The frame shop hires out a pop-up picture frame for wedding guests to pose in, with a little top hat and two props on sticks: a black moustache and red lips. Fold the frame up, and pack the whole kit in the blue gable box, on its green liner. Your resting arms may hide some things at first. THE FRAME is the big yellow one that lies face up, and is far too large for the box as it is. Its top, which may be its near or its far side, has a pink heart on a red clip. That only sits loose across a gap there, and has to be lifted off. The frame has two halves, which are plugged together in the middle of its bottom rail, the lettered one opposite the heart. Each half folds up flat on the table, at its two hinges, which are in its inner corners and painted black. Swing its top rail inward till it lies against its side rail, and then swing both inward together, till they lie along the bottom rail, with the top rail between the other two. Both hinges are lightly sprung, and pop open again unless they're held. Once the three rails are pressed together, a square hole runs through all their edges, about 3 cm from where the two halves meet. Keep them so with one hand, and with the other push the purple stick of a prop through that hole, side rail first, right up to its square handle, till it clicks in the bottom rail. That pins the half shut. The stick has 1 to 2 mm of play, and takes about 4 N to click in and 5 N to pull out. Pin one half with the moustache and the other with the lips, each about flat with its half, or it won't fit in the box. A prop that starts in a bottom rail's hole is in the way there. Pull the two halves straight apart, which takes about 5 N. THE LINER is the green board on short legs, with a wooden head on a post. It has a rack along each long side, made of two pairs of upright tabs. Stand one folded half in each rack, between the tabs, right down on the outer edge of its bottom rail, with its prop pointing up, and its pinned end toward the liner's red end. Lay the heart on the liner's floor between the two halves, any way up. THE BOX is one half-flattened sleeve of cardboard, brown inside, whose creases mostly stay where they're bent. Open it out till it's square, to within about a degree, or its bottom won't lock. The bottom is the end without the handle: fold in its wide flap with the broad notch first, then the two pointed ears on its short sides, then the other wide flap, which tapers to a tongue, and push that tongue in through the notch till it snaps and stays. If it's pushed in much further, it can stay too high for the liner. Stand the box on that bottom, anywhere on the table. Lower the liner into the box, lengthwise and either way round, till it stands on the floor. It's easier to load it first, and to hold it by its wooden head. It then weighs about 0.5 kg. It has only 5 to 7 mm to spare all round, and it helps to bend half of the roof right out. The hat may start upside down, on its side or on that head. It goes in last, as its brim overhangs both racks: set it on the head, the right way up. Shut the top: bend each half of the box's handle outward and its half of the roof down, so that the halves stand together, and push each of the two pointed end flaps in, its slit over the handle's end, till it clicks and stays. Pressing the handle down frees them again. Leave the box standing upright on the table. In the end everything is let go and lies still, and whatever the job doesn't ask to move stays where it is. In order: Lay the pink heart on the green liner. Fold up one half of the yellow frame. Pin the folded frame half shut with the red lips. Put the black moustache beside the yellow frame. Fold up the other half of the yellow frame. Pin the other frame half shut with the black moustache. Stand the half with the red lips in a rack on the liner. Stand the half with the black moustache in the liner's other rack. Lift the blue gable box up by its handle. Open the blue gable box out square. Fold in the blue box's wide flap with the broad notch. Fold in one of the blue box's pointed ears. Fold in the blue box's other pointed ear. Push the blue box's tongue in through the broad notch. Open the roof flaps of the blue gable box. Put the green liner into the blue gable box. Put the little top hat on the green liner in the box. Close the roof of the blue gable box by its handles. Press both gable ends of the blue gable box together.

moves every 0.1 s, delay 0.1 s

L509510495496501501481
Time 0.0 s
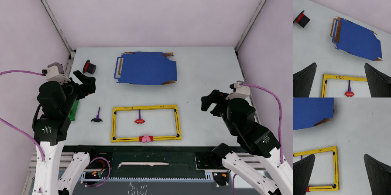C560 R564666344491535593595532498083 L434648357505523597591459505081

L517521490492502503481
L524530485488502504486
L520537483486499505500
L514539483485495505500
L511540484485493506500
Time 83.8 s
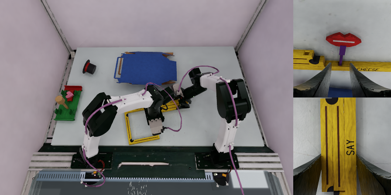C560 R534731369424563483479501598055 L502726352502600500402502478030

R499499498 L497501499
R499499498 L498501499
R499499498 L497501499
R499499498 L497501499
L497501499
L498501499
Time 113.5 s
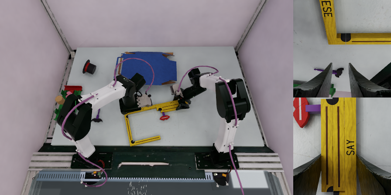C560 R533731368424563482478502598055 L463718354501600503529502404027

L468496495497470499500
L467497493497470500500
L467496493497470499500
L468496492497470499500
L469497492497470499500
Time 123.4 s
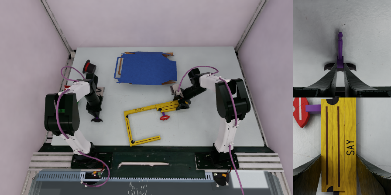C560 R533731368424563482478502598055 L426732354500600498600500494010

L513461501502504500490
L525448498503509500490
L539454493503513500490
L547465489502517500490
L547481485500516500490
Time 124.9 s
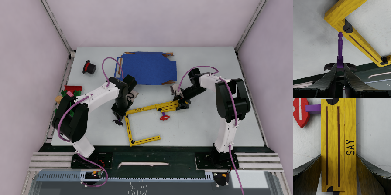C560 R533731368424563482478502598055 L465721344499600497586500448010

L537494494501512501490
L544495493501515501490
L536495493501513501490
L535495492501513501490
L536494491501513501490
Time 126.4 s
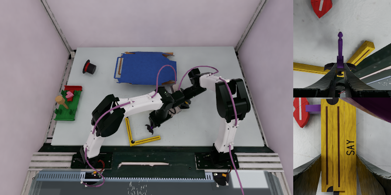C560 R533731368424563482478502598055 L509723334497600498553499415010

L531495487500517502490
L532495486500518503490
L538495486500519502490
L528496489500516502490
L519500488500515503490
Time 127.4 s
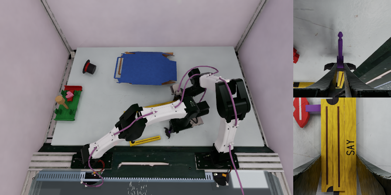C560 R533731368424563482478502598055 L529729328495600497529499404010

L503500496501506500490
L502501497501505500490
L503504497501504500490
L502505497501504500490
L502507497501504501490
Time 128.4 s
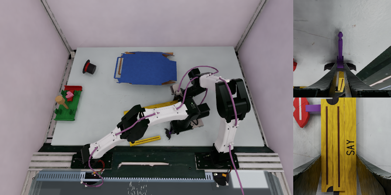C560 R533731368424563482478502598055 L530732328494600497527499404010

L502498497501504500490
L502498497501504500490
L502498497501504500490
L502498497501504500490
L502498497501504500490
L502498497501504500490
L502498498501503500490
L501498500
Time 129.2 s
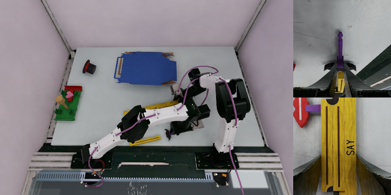C560 R533731368424563482478502598055 L530732327494600497525499403010

L501498502
L500498502
L501498502
L501498502
L501498502
L501498502
L501497502
L501497502
L501497502501500500520
L501497502501500499520
L501497502501500499519
L501497502
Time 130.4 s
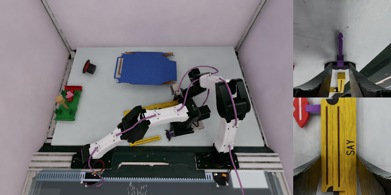C560 R533731368424563482478502598055 L530732326494600497524499403029

L501497502
L501497502
L500497502
L500497502
L500497502
L498478500
L496459499
L488452495500508498500
L482450491499516496500
L470461484498523496500
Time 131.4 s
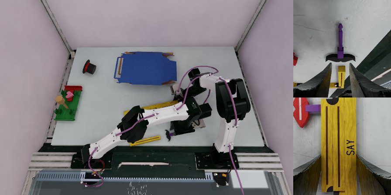C560 R533731368424563482478502598055 L528726326494600497520498402029

L468467481497527494500
L471476481497528492500
L476484482496529489500
L478490482496529488540
L478492481496529488540
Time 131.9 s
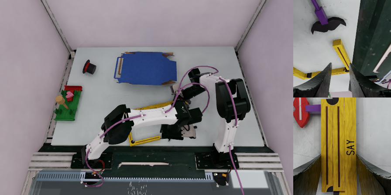C560 R533731368424563482478502598055 L512720318493600494488494401040

L480491481496529487540
L481491481495529487515
L480492480495529488511
L479494480494529488500
L477495478494529489500
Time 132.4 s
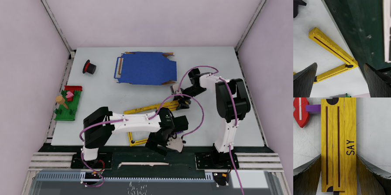C560 R533731368424563482478502598055 L500720311498600491455491411081

L476495478494529489500
L478495478494528490500
L481496480494526490500
L485497483495522492500
L488499485495518493500
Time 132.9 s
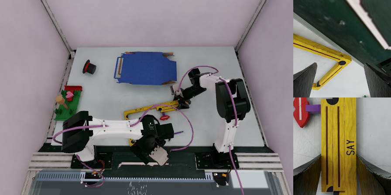C560 R533731368424563482478502598055 L489719305500599486429490430081

L490499487496515494500
L492499488496513495500
L494498489496510495500
L496499490496507495500
L495501491496506496500
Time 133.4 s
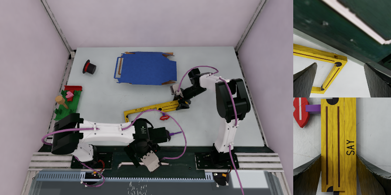C560 R533731368424563482478502598055 L485720302501599484419492441081

L495502491496505496500
L497502492496504497500
L500502492497502497500
L502500493497501497500
L501500493497501497500
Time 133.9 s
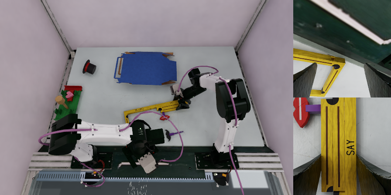C560 R533731368424563482478502598055 L484722301501599484417492445081

L500499494497500498500
L500499495497500498500
L500498495497500498500
L500498494497500498500
L500498494497500498500
L500498494497500498500
L499498494497500498500
L499498494497500498500
L499497495497500498500
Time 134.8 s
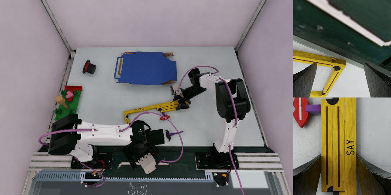C560 R533731368424563482478502598055 L484722301502599483417492445081

L500497496497500498500
L500498496
L500498496
L500498496
L500498496
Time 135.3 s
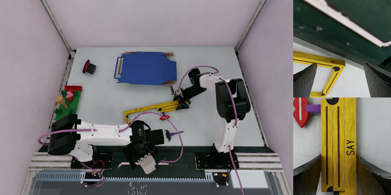C560 R533731368424563482478502598055 L484722300502598483417492445081

L500498496
L500498497
L500498498
hold
hold
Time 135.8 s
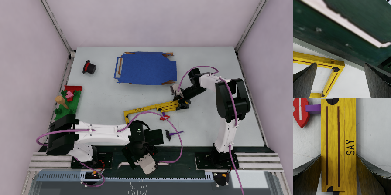C560 R533731368424563482478502598055 L484722300504598481417492445081

hold
L500507500
L500512500
L500516499
L501513500
L503512500
L503512501
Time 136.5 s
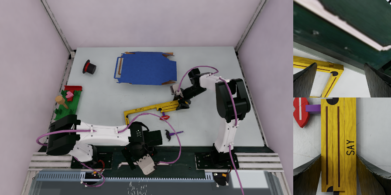C560 R533731368424563482478502598055 L483725299504598481417493445081

L502513500
L501513500
L501513500
L501514500
L500512500
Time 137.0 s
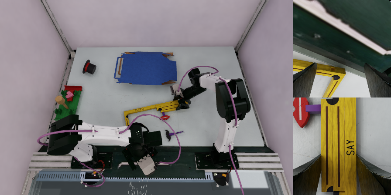C560 R533731368424563482478502598055 L484727299506598481416494445081

L500511499
L500509500
L499508500
L498507500500500503500
L498507500500500503500
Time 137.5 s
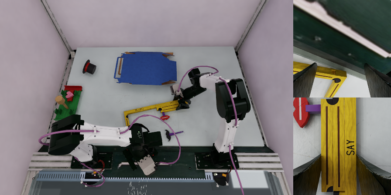C560 R533731368424563482478502598055 L484729299506598481416495445081

L499506500500500503500
L498506500500500503500
L498506500500500503500
L498506500500500503500
L498506500500500503500
L498506500500500503500
L498505500
L500503500
hold
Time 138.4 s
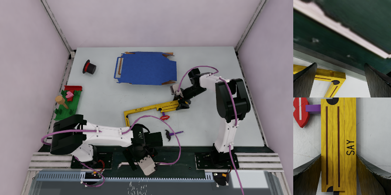C560 R533731368424563482478502598055 L484730299504598481417492445081

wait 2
L501502511501499499500
L501504520502499498500
L499504529502499497500
L496505535503499497500
L493504537504500497500
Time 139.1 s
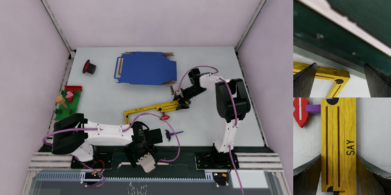C560 R533731368424563482478502598055 L484731305506598481417494444081

L492503537504501496500
L491502537504502497500
L491500538504502498500
L490499537503502498493
L489499537503502499493
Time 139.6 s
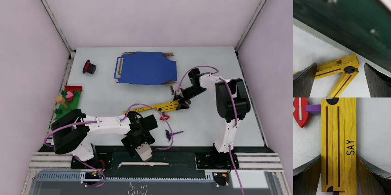C560 R533731368424563482478502598055 L481732317510598483418498443080

L485499536503502500477
L484498534502503500481
L490496528501500499479
L496495523499496498491
L506494516497492496492
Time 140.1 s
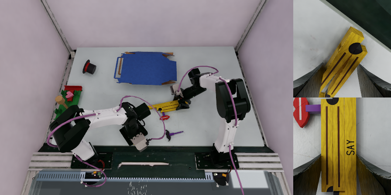C560 R533731368424563482478502598055 L475733327510598483419498442051

L513493512495489494500
L516493510494486493500
L518493509494484492500
L518493511494482491500
L518492512494481490500
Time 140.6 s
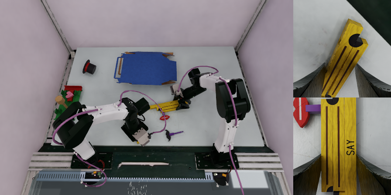C560 R533731368424563482478502598055 L478733329516596478426497433049

L519492514494480490500
L521492515494480489500
L521492516495481489495
L521492517495481488495
L520491519496481488500
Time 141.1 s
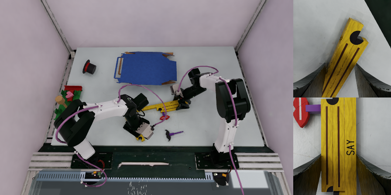C560 R533731368424563482478502598055 L482733332529592475441497420046

L519491520496480488500
L517491520496480488500
L517491521496480488500
L515492520496480489500
L514492519497480489500
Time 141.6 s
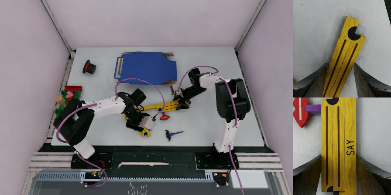C560 R533731368424563482478502598055 L486731337543587478458498409045

L512493518498480489500
L510494516498480490500
L509493516499480490500
L510490518500479489500
L508489518500479489500
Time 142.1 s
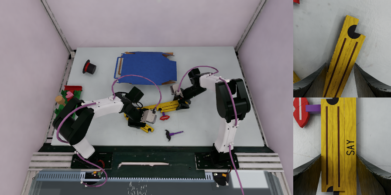C560 R533731368424563482478502598055 L489732341555583486479498402045

L507489517500478489500
L506488517501479490500
L505487516502479490500
L503486516506480491500
L501485517509480492500
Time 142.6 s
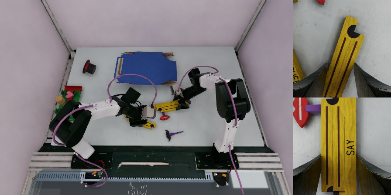C560 R533731368424563482478502598055 L491731343563577496495500400045

L499484518513480493500
L498484519515480495500
L498484519517483496500
L497484519519485497500
L497484518521487498500
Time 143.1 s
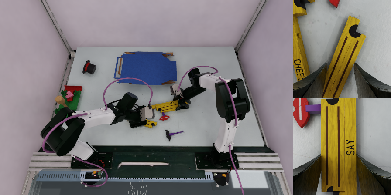C560 R533731368424563482478502598055 L491730344566573516508514401046

L497484518522488499500
L497484519523489499500
L498484520524489499500
L499485520519490498500
L499486520515491497500
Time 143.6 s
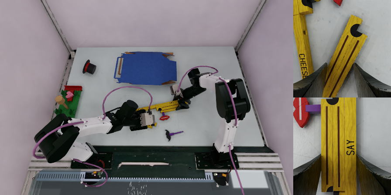C560 R533731368424563482478502598055 L490730344564570532511532406045

L499488520510492497500
L499489518508493496500
L500490516507493497500
L500490515507494497500
L500490515507494497500
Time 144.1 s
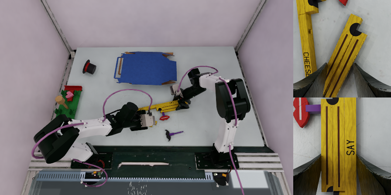C560 R533731368424563482478502598055 L490730345563569535513535407045

L500490514506494497500
L501490513506495497500
L501490513506495497500
L501490513506495497500
L501490513506495497500
L501490513505495497500
L501490513505495497500
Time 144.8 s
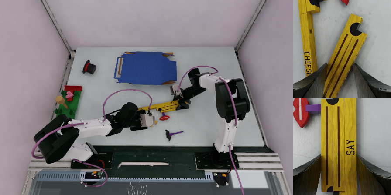C560 R533731368424563482478502598055 L490729346563569536514536408045

L501490512505495497500
L501491511504496497500
L501491510504496497500
L501491510504496497500
L501491510504496497500
L501491510504496497500
L501491510504496497500
L502491509504496497500
